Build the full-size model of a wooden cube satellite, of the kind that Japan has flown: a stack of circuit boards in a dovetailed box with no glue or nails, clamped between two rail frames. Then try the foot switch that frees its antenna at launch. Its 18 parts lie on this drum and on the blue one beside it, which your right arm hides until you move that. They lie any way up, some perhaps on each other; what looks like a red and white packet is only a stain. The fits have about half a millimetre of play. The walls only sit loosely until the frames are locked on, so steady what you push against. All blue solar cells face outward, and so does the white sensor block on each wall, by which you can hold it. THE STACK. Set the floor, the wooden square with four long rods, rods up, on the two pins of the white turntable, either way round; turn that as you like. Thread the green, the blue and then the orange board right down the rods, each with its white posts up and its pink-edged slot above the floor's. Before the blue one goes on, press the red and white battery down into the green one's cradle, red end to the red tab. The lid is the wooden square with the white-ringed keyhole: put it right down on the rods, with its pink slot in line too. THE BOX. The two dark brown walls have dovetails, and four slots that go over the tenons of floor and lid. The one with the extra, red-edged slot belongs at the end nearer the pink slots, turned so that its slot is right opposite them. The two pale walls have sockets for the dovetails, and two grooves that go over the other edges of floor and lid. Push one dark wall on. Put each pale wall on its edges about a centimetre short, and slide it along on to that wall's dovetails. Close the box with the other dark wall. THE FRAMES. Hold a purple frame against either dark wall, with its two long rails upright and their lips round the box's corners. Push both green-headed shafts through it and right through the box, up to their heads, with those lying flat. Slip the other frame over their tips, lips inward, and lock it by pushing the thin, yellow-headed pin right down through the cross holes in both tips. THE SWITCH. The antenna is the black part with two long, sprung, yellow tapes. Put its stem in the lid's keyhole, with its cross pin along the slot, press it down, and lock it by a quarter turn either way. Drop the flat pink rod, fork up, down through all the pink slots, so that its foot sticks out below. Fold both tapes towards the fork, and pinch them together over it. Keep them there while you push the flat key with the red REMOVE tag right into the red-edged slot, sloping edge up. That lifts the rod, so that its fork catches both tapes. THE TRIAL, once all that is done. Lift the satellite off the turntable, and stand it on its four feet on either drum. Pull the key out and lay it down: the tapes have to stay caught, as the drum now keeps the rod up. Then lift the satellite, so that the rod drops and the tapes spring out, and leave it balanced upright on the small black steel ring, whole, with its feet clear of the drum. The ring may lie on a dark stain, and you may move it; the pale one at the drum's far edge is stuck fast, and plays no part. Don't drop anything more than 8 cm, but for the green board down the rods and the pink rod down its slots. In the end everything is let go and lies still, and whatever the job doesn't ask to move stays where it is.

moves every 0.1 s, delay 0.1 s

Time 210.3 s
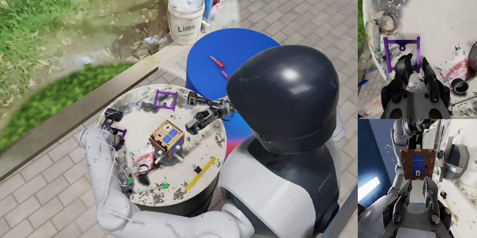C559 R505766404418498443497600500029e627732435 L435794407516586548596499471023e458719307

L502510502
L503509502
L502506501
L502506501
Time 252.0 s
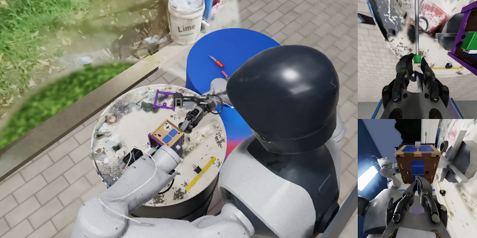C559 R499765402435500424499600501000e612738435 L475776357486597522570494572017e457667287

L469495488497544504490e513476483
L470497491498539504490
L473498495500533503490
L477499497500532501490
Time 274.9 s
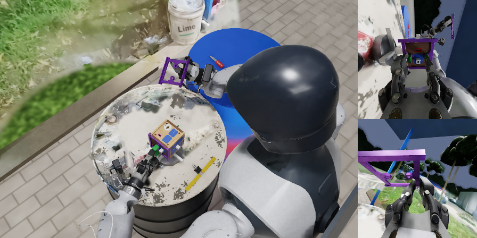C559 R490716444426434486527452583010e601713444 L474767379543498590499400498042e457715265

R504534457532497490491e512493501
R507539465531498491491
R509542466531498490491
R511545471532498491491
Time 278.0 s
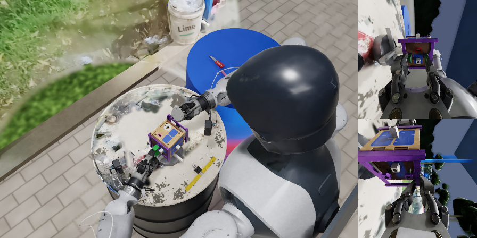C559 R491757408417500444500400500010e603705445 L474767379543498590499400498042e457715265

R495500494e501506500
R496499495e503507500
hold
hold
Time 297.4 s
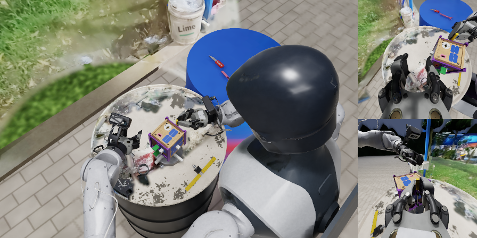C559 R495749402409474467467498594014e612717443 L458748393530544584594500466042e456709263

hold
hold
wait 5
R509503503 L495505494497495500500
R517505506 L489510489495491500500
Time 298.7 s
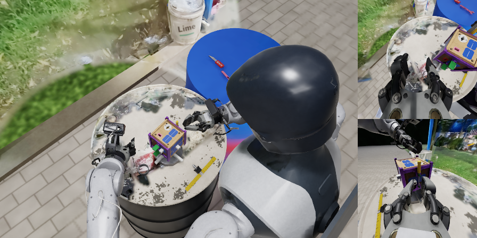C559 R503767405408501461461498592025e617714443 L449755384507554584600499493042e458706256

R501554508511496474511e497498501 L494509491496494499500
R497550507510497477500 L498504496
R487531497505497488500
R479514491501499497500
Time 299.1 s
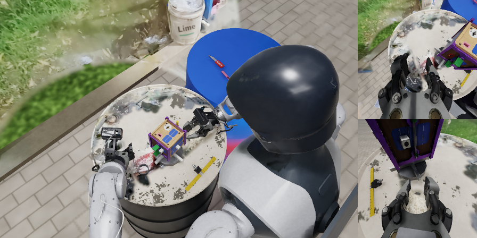C559 R503786407415533459457499590035e616713444 L448757382503557582600498497042e459706254

R484509488
R491507486
R503504486500501500500
R512501484500502500500
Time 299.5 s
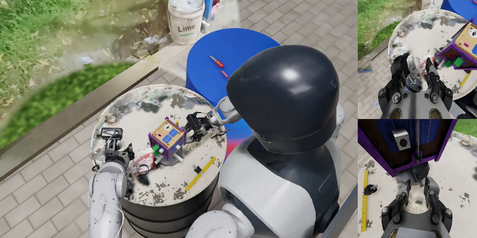C559 R498790402415534461457499590036e610716444 L448757382503557582600498498042e459706254

R517501478499502500500e517507497
R516501476499502500500e516508497
R513500474498502499500
R511500474499502499500
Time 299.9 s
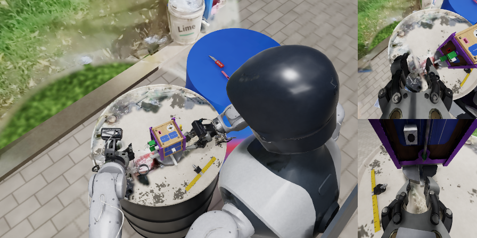C559 R503790395413534464461499592036e613718443 L448758382503557582600498498042e459706253

R507500474499502500500
R505501475499502500500
R503501479
R503501482499500499500
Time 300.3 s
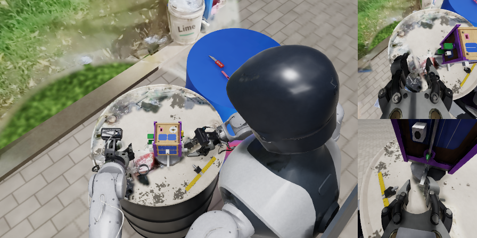C559 R505789387412534467465498593036e614720442 L448758382503557582600498498042e459706253

R503501493499499499500
R504501500499496499500
R502501503
R500501505
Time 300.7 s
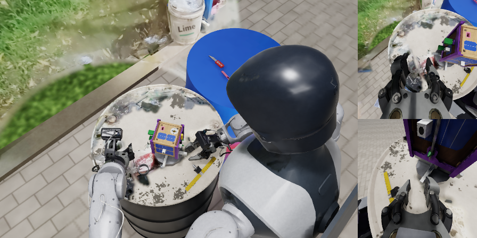C559 R506790385413535464462500592036e614720442 L448758382503557582600498498042e459705253

R500500503
R500500502
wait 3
R507497504 L503490500501507502500
R515494507 L506480500501514504500
R519487522500504498500 L507466500502523508500
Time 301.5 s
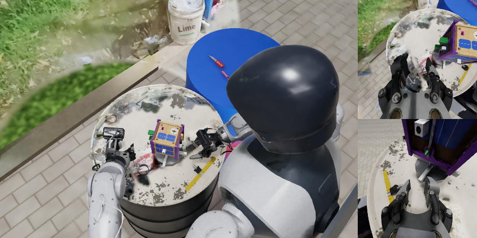C559 R509789387413535464462499592036e618718442 L450754382511557581599499487042e459705254

R519481537500508496500 L512458500503530510500
R511477552501512494500 L521463501502530512500
R504476559501514492500 L531471500501530513500
R499473561502514493500 L543480499500531514500
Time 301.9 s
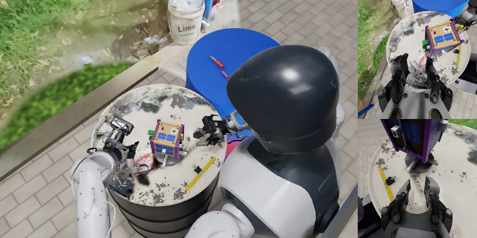C559 R514782405413544477476503597036e630711440 L461741380539560570581514443042e456702259

R499472561502514493500 L546485499500530515500
R499477548502511494500 L552492498500531516500
R498481536502508497500 L552496498500530517500
R499490518501504499500e506501497 L550504495497530519500
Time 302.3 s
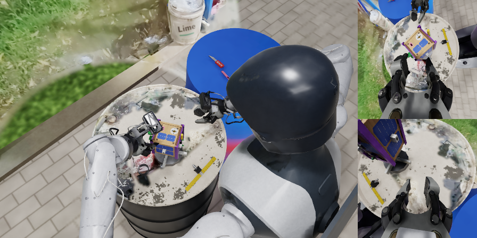C559 R514774423415552491491502600036e637706438 L479738379550569553550527418042e454697267

R499496508e504504498 L548509493496529521500
L547515493496528522500
L547519494496529521500e506464548
L544529495495528522500e510470555
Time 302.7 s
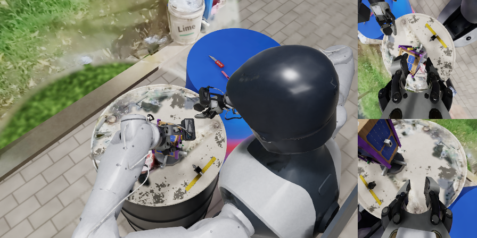C559 R514772426415552493493501600036e639706438 L499743377545585529504530405042e453678283

L538537496496527523500
L530551495496526522500
L523561496495524522500e523494568
L517569495495521521500e530499569
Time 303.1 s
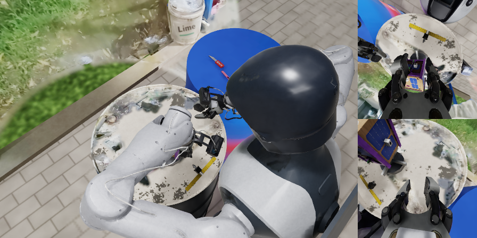C559 R514773426415553493493501600036e639706438 L513761376522597511460519410042e458672307

L508570497496519521500
L504557497496514516500
L505542497497510511500
L502522500499505506500e520499522
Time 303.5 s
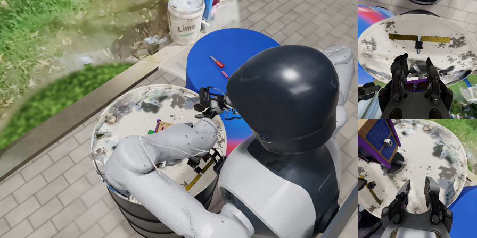C559 R514773426415553493493501600036e639706438 L516785375498600503437501422042e469675330

L501507499e513492510
L495499502
L498499501
hold
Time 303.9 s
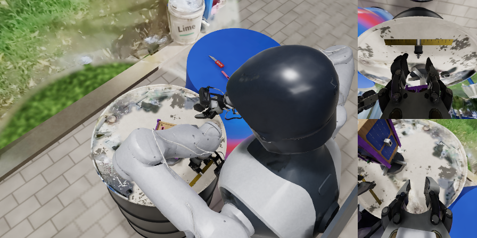C559 R514773426415553493493501600036e639706438 L517789375494600503435499424042e473675335

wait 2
L498511501
L497522501500500502500
L498525498e515505516
L500523499e517501515
L497512499499500501460
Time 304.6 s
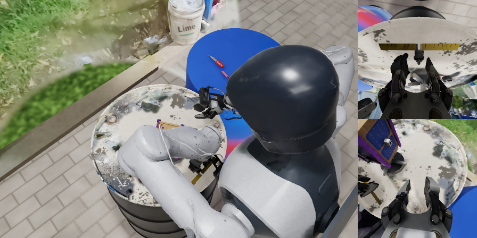C559 R514773426415553493493501600036e639706438 L516797375493600503435498424042e476677338

L498504500499500501460
L500501500500500500472
L500501500500500500474
L500501499500500500474
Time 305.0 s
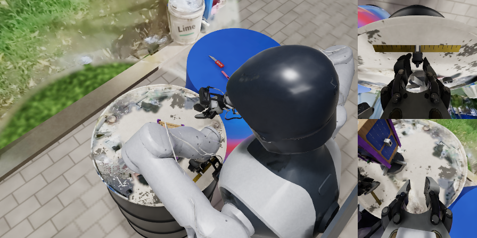C559 R514773426415553493493501600036e639706438 L516798375492600503435497424027e478677340

L500501499500500500474
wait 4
L500491499
L500481499
L499460503501499497490
L498445504502498494490e498453472
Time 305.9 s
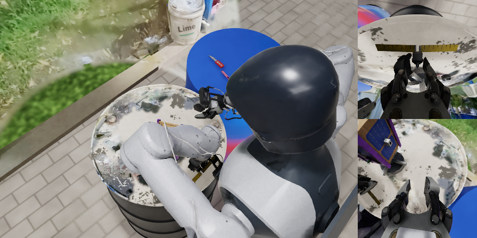C559 R514773426415553493493501600036e639706438 L516791374494600502435498424027e477670335

L494433509505496489490e492449457
L490428511506494486490
L487427514507493485490
L489427513507493484490
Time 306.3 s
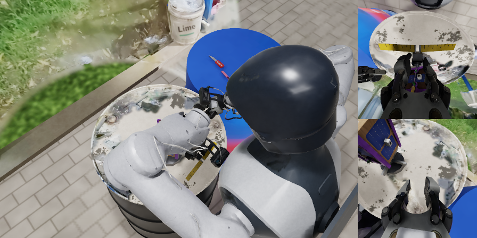C559 R514773426415553493493501600036e639706437 L513763378514599508443515419027e472656317

R499486499499500499500 L487431515509490481490e489483447
R498473498498500499500 L483435518510486479490e491490450
R493450498497500500500 L478450519510482477490
R492438497496500500500 L478463521510480474490
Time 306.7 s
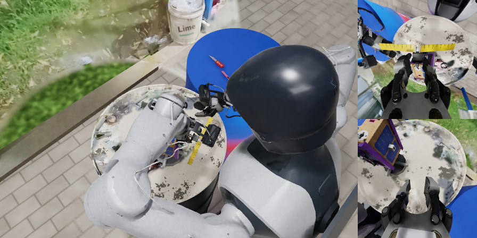C559 R514766425417555492493505600036e640705437 L509739383537590523462537415027e467652299

R490429497498500501500 L478477519509478474490
R492431497498500500500 L478483519509476475490
R491430497497500500500 L477491518508475477490
R489431497496500500500 L477498518507474478490
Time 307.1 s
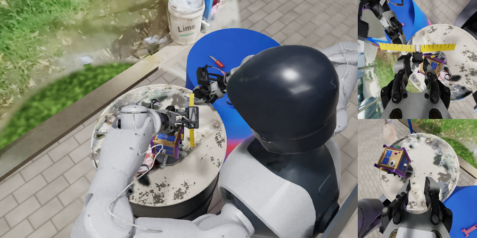C559 R512741424419557488494512599036e641700437 L500728393554567551508556417027e459661286

R480435491490500497500 L478504518505473479490
R473439486484500494500e458487518 L478507517504472480490
R466463479479499492500e448493518 L478504517503471483490
R461489474474499490500 L478500518502470485490
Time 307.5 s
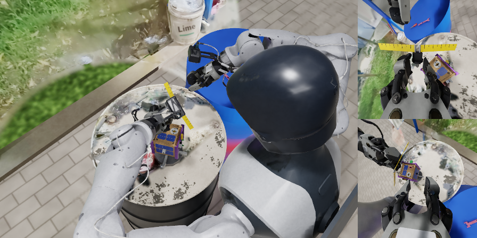C559 R502715419424559474497537593036e628695442 L488728403540544580562552441027e456670279

R469499478478499490500 L485496514501477489490e496514497
R476493484484500493500 L491497510500483492490e496512499
R487494492492500497500 L496497505501491496490
R495498496 L502500500
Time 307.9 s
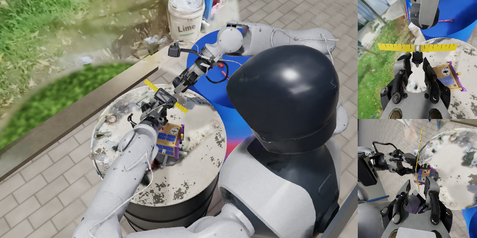C559 R492714412430559460502558581036e614694445 L483727408522539589581544461027e454674278

R499500498
hold
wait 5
R493506495496505496500
R485511490492509492500
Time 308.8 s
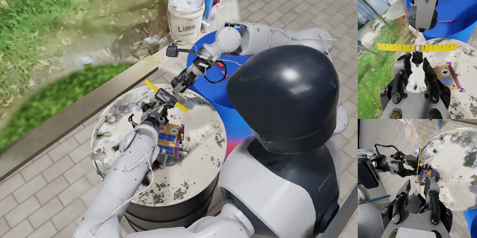C559 R491715412430560460506560580036e611694445 L483727408522539589581544461027e454674278

R484513488495505494500
R486513490498502497500
R487513492
R488513493
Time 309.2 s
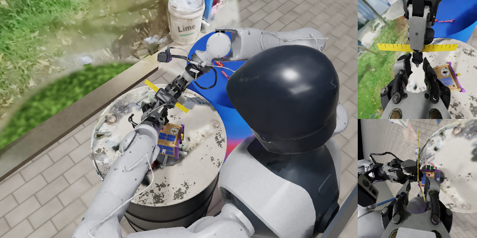C559 R486719408431561461513564576036e606694445 L483727408522539589581544461027e454674278

R493509496500500499463
R498504499500500499463
R499501501501500500478
R500500499500500500484
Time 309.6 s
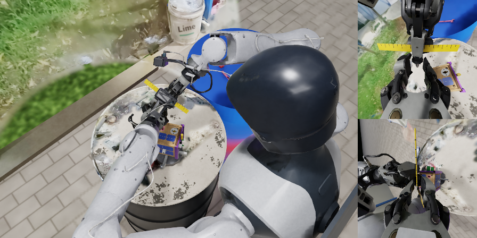C559 R483722407432562461514564576017e603695445 L483727408521539589581544461027e454674278

R500500499500500500484
R500500499500500500484
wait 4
L501500500500501500516
L501500500500501500516
L501500500500500500513
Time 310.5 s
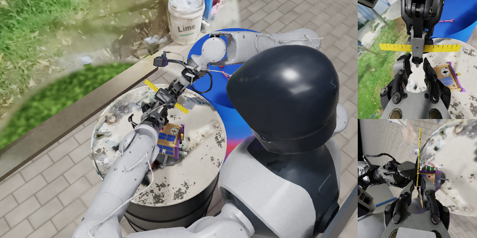C559 R483722406432562461514564576014e603695445 L483727408522539589580544460039e454674278

R499499502500500501487
R499499502500500501487
R500500502500501500487
hold
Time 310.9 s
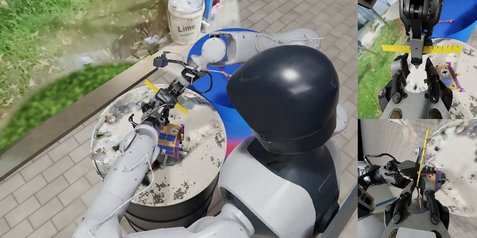C559 R483721406432562461514564576014e603695445 L483727408522539589580544461041e454674278

hold
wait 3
L498496492
L496493484
R503506497505499495490 L499489471501501497500
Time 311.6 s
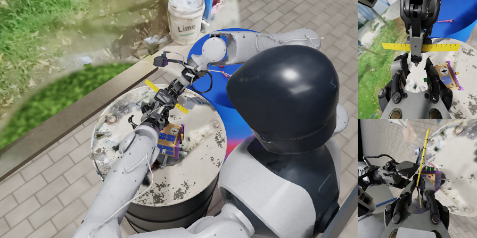C559 R483721407432562461514564576014e602694445 L483726405522540589581544461041e455675273

R506512493510497490490 L503488461502502495500
R508517486516495483490 L526491462505504486500
R511522484521495478490 L547495466507506477500
R511522481523493476490 L556509466507507474500e505531475
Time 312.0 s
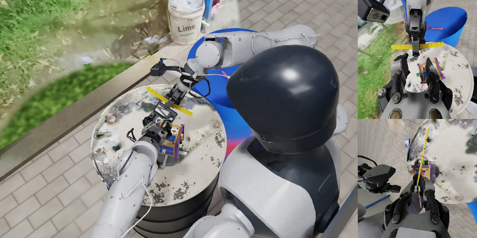C559 R488730403451583474524542588014e593686442 L493721390534528590585531458041e458682259

R511523481523493476490 L554517467506506475500e503531483
R510526482522494478490e449467469 L545535472504505479500
R510529483521494479490 L536549478503505483500
R505524490513496487490 L526562483501504487500
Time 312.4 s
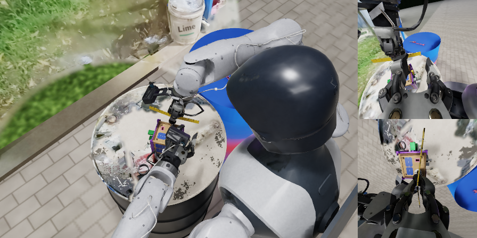C559 R493741396483599499524505597014e577674434 L512732379547507588588509453041e457692258

R499518496505498496490 L519567487500503491500
R499510501 L515556490499502494500
R501505500e500491495 L512542492499502495500e497529517
Re501489495 L507521495500501497500e500519505
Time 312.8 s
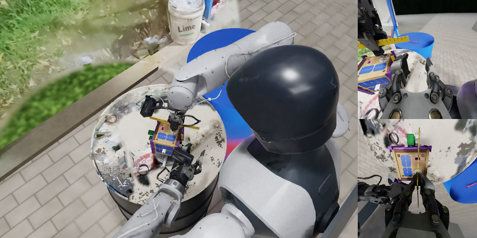C559 R493746395486599502523501597014e570672430 L517752376549501587587502451041e453700268

R500499503 L502508498
hold
hold
hold
